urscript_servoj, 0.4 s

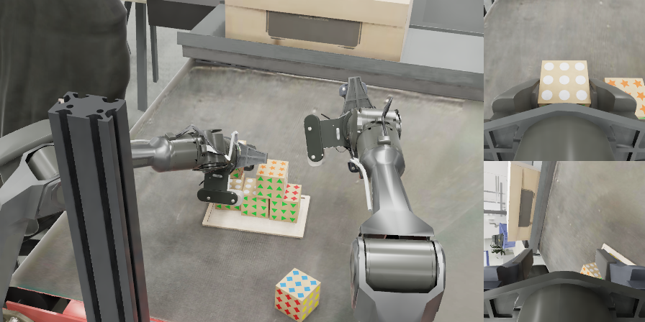R joints 12 86 -80 2 31 -101, 447 -192 268, 82 21 -54, -48 -27 -83, 85. L joints -42 118 -98 54 47 104, 489 44 134, 79 8 -61, 10 -99 -1, 55. Camera -548 -284 913, 77 23 -59, 28 -96 0
servoj([0.2105, 1.5013, -1.4048, 0.0409, 0.5443, -1.7645]) # right
rq_move(1) # right
servoj([-0.7310, 2.0585, -1.7080, 0.9470, 0.8245, 1.8198]) # left
rq_move(91) # left

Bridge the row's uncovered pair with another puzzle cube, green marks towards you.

rq_move(0) # right
servoj([-0.7431, 2.0964, -1.6476, 1.0453, 0.7819, 1.6887]) # left
rq_move(214) # left
